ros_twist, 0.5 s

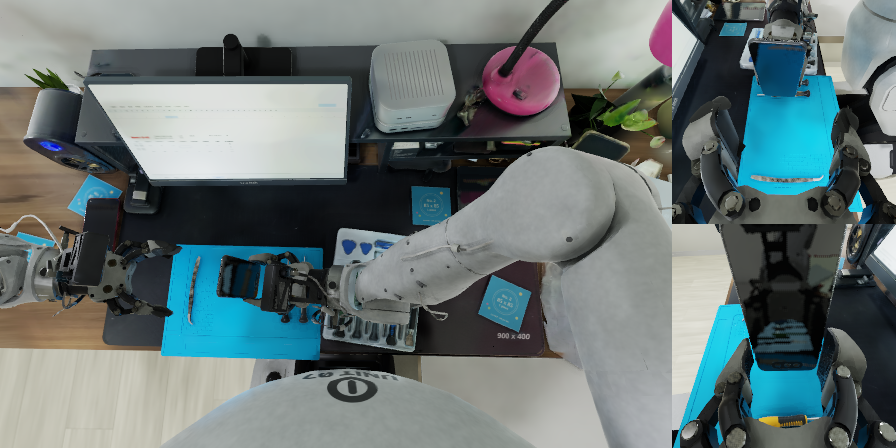R 234 175 112, 8 98 -18, 100 -7 2, 66. L 227 282 180, -1 -96 -29, -100 1 2, 89. Camera 185 9 757, 23 2 -97, 1 -100 -2

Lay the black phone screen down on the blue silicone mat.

right_twist: {linear: {x: -0.012, y: -0.009, z: -0.041}, angular: {x: -0.67, y: -0.04, z: -0.24}}
right_gripper: {position: 0.025}
left_twist: {linear: {x: 0.001, y: 0.140, z: 0.022}, angular: {x: 0.70, y: -0.01, z: 0.01}}
left_gripper: {position: 0.090}
